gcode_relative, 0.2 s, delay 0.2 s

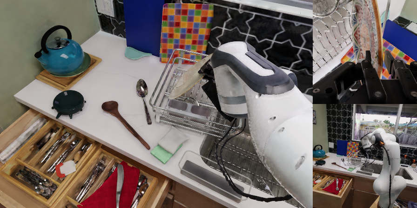R 666 -377 454, 85 -7 -53, 51 39 76, 27. Camera 226 111 1002, 56 -36 -74, -55 -84 -1

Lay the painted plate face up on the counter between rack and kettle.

G91 G1 X-0.7 Y0.1 Z0.5 A0.2 B-0.2 C-0.2 S0.1
